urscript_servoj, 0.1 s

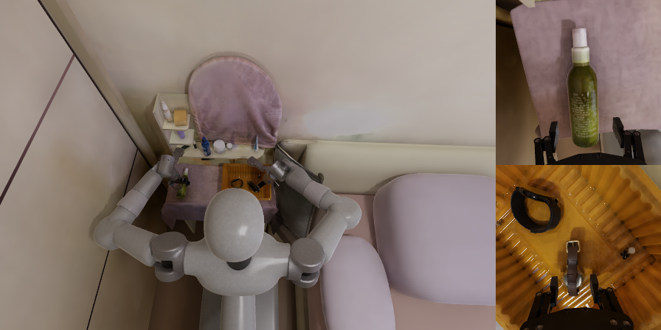R joints 65 36 -89 -81 71 53 12, 454 -68 40, 9 37 -93, 79 -60 -16, 41. L joints -47 58 57 -89 -129 66 61, 429 341 86, 13 0 -99, -4 -100 0, 69. Camera -139 -28 1381, 47 1 -88, 5 -100 1
servoj([1.1386, 0.6315, -1.5529, -1.4084, 1.2352, 0.9297, 0.2093]) # right
rq_move(107) # right
servoj([-0.8284, 1.0091, 0.9866, -1.5612, -2.2567, 1.1493, 1.0592]) # left
rq_move(6) # left

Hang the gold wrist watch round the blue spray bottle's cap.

servoj([1.1285, 0.6174, -1.5610, -1.3884, 1.2282, 0.9174, 0.2141]) # right
rq_move(112) # right
rq_move(5) # left
